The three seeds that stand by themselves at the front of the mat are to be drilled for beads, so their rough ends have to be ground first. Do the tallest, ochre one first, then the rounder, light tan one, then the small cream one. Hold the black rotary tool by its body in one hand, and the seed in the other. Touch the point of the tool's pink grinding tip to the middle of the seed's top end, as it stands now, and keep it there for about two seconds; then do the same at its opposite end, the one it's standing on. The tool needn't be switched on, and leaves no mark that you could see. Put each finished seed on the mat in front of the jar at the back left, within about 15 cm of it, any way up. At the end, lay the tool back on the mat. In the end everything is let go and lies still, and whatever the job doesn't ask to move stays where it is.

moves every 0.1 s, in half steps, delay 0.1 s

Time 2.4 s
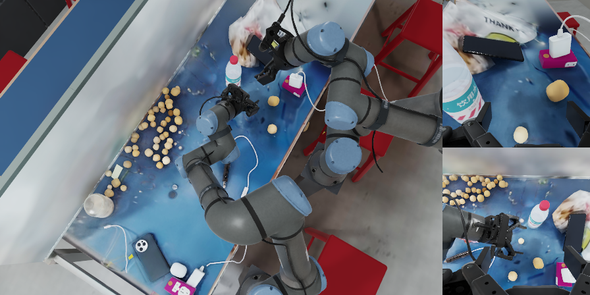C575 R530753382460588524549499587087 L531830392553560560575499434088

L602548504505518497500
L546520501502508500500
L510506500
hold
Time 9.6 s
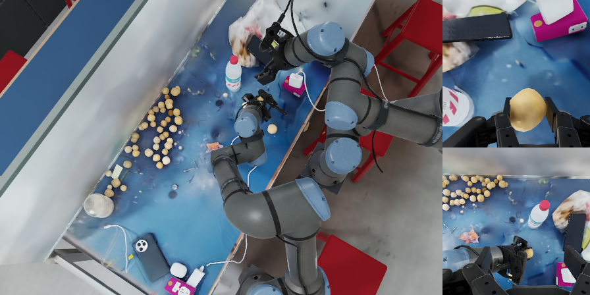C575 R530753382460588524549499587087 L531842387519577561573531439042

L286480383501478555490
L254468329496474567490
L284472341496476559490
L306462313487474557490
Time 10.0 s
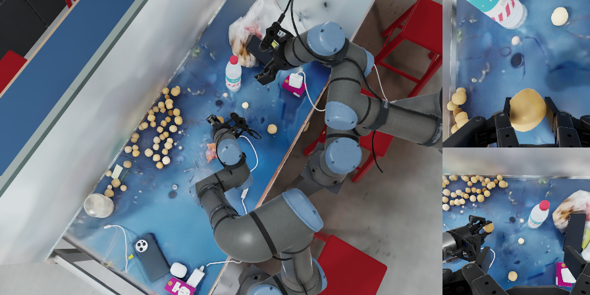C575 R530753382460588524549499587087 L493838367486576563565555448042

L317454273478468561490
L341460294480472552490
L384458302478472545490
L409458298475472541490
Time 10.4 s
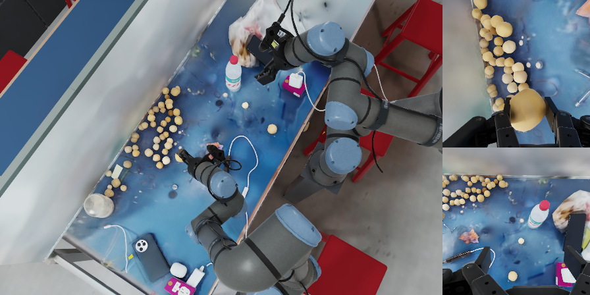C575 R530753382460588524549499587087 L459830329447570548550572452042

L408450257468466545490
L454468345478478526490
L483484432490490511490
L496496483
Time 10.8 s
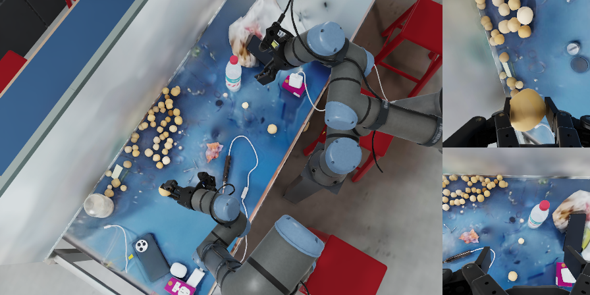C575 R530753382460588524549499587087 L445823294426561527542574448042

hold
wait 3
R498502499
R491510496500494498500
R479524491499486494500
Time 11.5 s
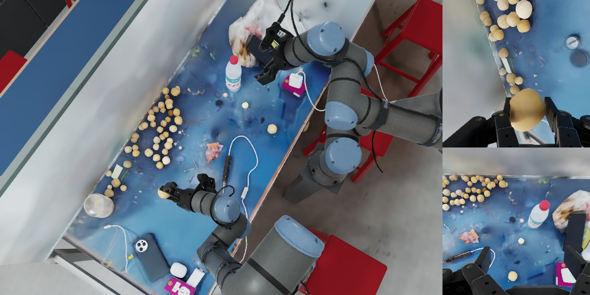C575 R530754382460588524549499587087 L445823293425561527542574448042

R468538485498478490500
R460550479497472488500
R453560475497466488500
R447572470495458489500
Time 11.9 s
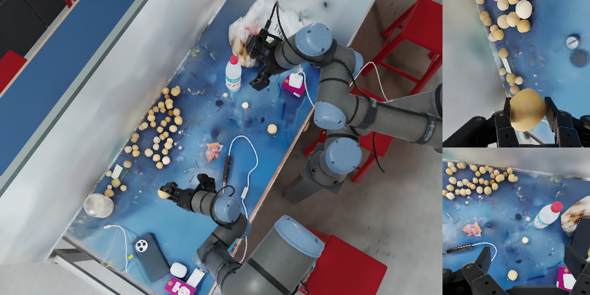C575 R524760379462591517536498593087 L445823293425561527542574448042

R444582464493452487500
R443590460493448487500
R444598456491446490500
R445602452490442492500
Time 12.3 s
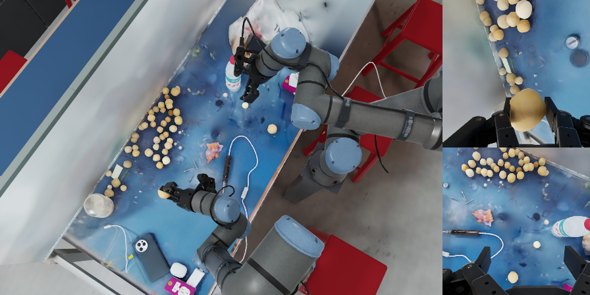C575 R514775373466594503507500600087 L445823293425561527542574448042

R448608449488440493500
R454610445486438495500
R461612444485438499500
R467610442482436502500
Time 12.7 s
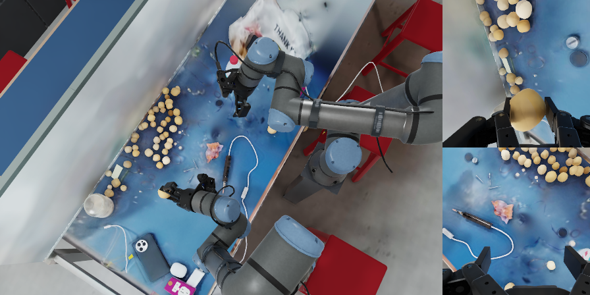C575 R505794363472595483469508595087 L445823293425561527542574448042

R474608443481438507500
R479606441480440509500
R485602440481442513500
R492596442481444515500
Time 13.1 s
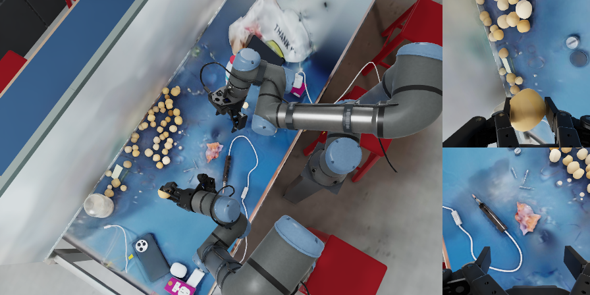C575 R500814352478590463435515574087 L445823293425561527542574448042

R496590443480448517500
R503582446478454518500
R506572449478458520500
R509564454480462521500
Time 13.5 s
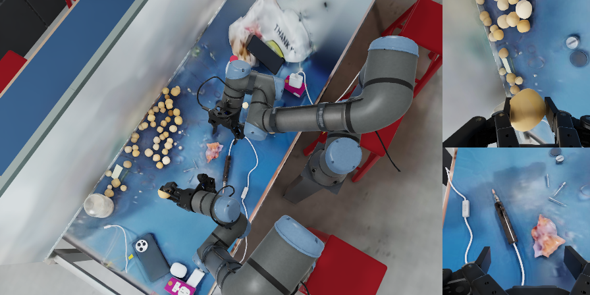C575 R499829342484582445413515548087 L445823293425561527542574448042

R510556458480466521500
R511550462482470519500
R512542466484474518500
R512534472488480517500
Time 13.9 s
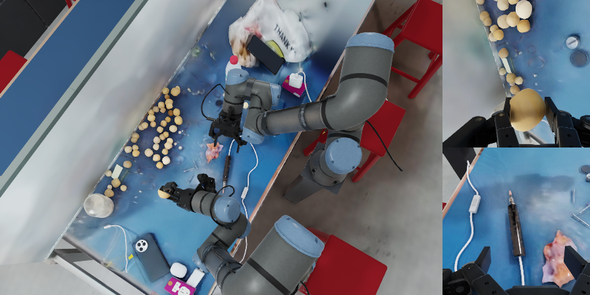C575 R501839335487573433404507527087 L445823293425561527542574448042

R511526477489484515500
R508518484492490510500
R506512490495494505500
R503506497
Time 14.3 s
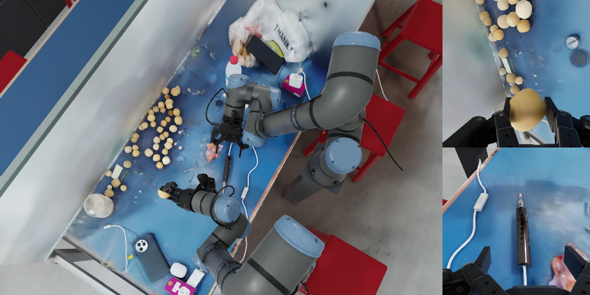C575 R503844331488567427401500517087 L445823293425561527542574448042

hold
hold
hold
hold
R499508494500500500464
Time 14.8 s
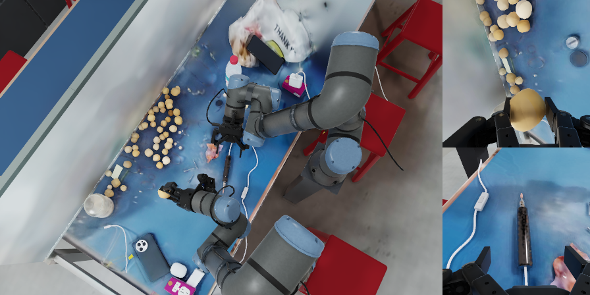C575 R503844331488567427401500517087 L445823293425561527542574448042

R498512490500498500464
R497514488500498500465
R500512490500498500480
R498512490
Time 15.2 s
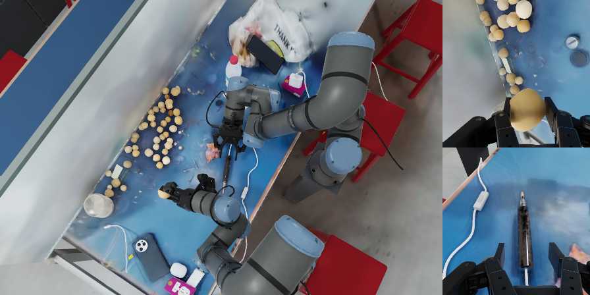C575 R503846329488567427401500516054 L445823293425561527542574448042

R499512488
R498512490
R498510490
R498510492
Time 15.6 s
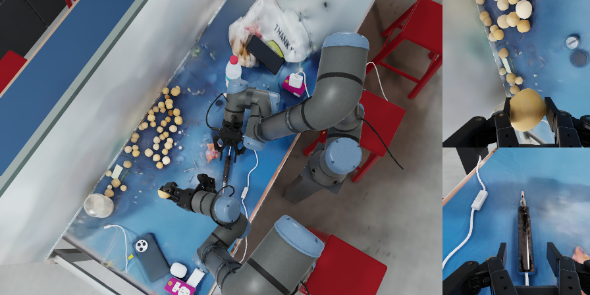C575 R503848328488567427401500516052 L445823293425561527542574448042

R500508492
R501508494
R499506494
R499506494
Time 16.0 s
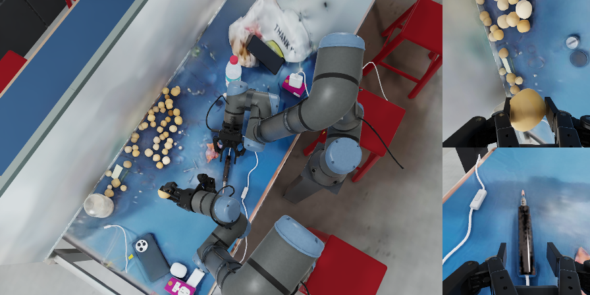C575 R502850327488567427401500516052 L445823293425561527542574448042

R499504494
R499504494
R499504494
R499506496
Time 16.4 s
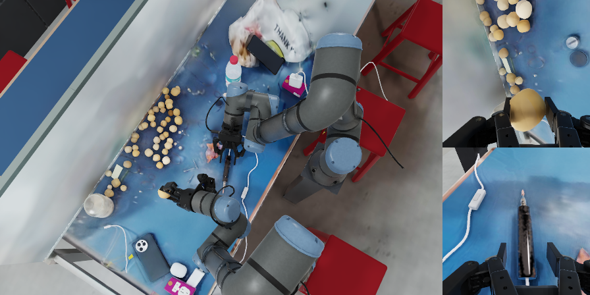C575 R502850326488567427401500516052 L445823293425561527542574448042

R501504496
R499504496
R499504494
R499504494
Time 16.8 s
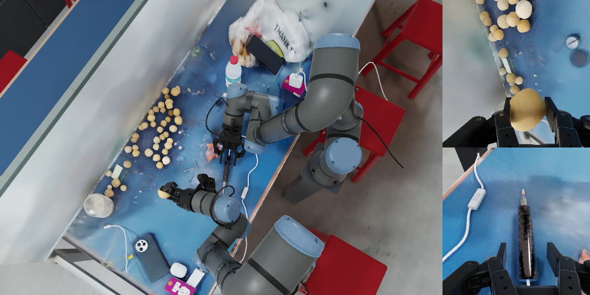C575 R502851325488567427401500516052 L445823293425561527542574448042

R499504496
R499504496
R499506496
R499502496
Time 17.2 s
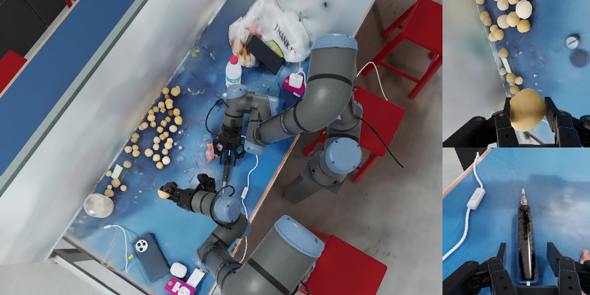C575 R502852325488567427401500516052 L445823293425561527542574448042

hold
hold
hold
hold
R500500498500498500460
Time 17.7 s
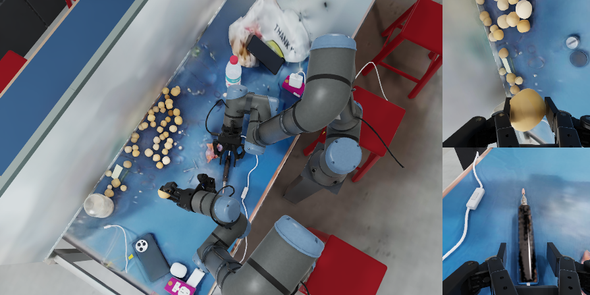C575 R502852324488567427401500516052 L445823293425561527542574448042

R500500500500498500460
R498500500500500500460
R498500500500500500464
R498500500500500500476
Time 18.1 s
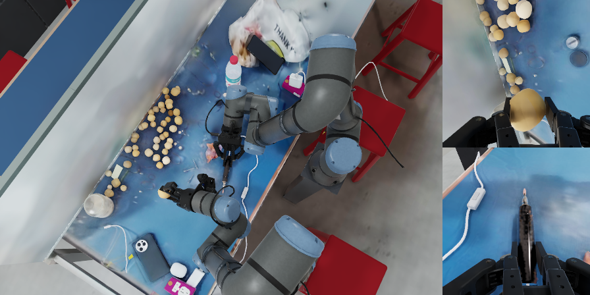C575 R502852324489567427401500515024 L445823293425561527542574448042

R502500500500500500476
R500500500500500500476
hold
hold
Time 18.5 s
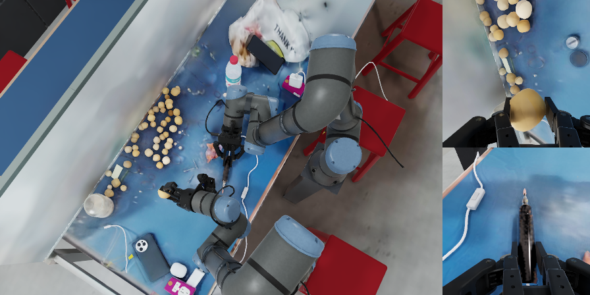C575 R502852324489567427401500515024 L445823293425561527542574448042

hold
hold
R500490500
R500480500
R500472500
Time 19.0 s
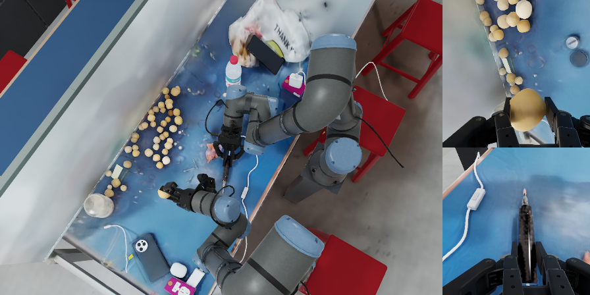C575 R502852324489567427401500515024 L445823293425561527542574448042

R500472500
R500480500
R498490500
hold
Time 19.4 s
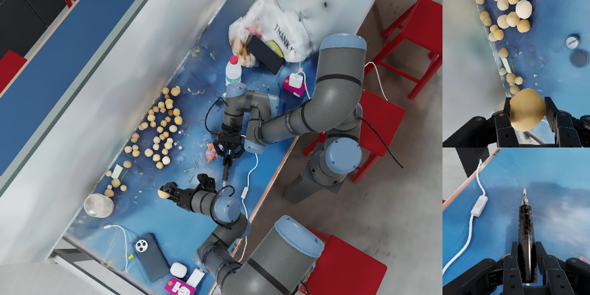C575 R502847324489567427401500515024 L445823293425561527542574448042

hold
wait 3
R496498499502504500490
R487494497505510497490
R481490497509516496490
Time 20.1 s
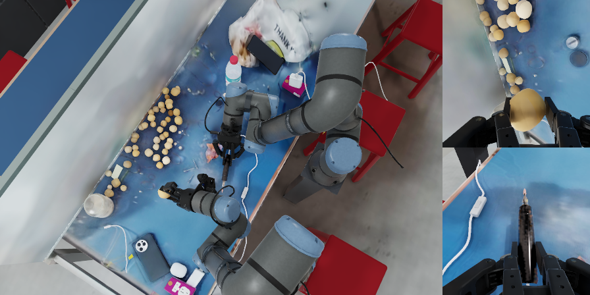C575 R501847324488567427401500517024 L445823293425561527542574448042

R474486494513520495490
R468482494514524497490
R461474491512528497490
R459468492510532500490
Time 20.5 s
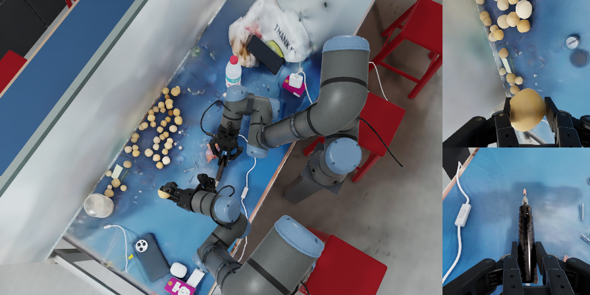C575 R496844323481573434404501530024 L445823293425561527542574448042

R456460488509536502490
R455454486505540503490
R455446484501540504490
R457444486495540505490
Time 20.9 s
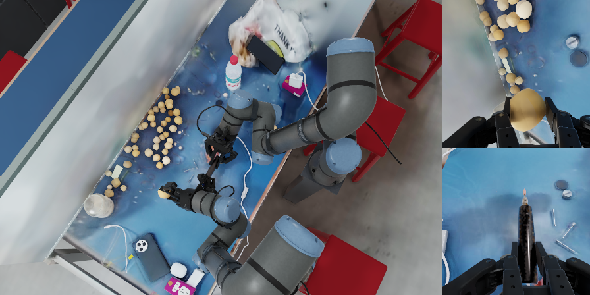C575 R488837321466575444414499551024 L445823293425561527542574448042

R459442485494538508490
R466442486490536509490
R472444486490530509490
R479452489489526507490
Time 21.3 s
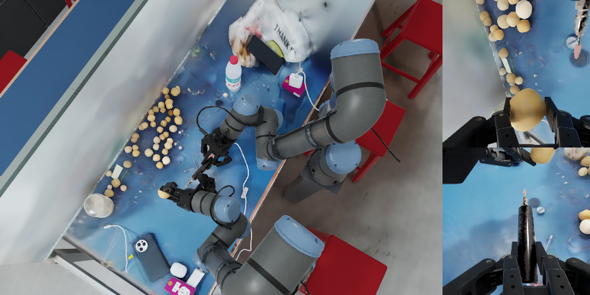C575 R481827318450571450428498570024 L445823293425561527542574448042

R484464492491518504490
R490476494495512503490
R496490499
R500496498
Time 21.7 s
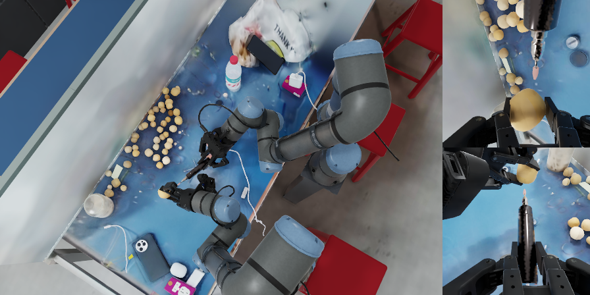C575 R478821317443567453436500577024 L445823293425561527542574448042

hold
hold
hold
hold
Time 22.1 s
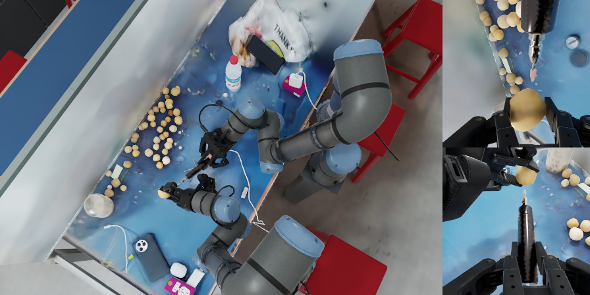C575 R478820317443567453436500577024 L445823293425561527542574448042

hold
hold
hold
hold
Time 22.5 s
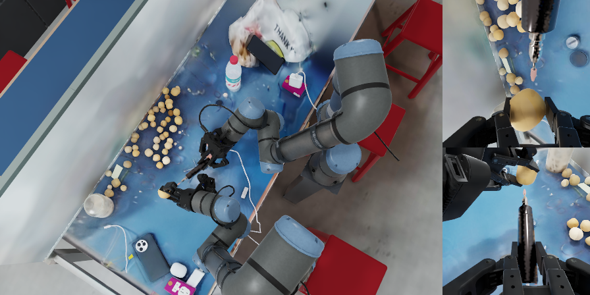C575 R478821317443567453436500577024 L445823293425561527542574448042

hold
hold
hold
hold
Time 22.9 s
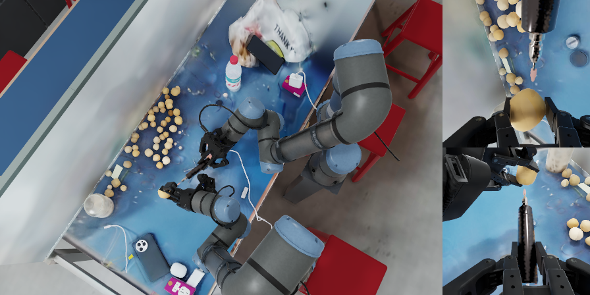C575 R478820317443567453436500577024 L445823293425561527542574448042

hold
hold
hold
hold
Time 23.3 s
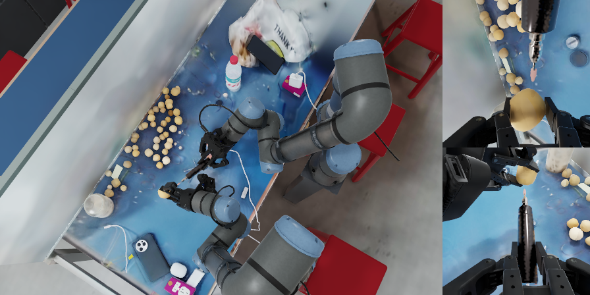C575 R478820317443567453436500577024 L445823293425561527542574448042

hold
R496498499
R493498496
R490498494
